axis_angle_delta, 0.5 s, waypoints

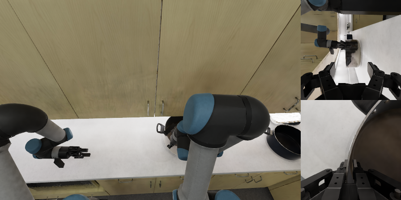R 383 -155 114, 11 11 -99, 69 -72 0, 9. L 325 395 142, 1 -100 -8, 0 8 -100, 63. Camera -61 19 1074, 67 -3 -75, -2 -100 2

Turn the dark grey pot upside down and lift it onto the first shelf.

right position: -6.1 19.4 0.8; rotation: 0.03 0.00 -1.00 12.1; gripper: 0.0
left position: 0.0 0.0 0.0; gripper: 6.3
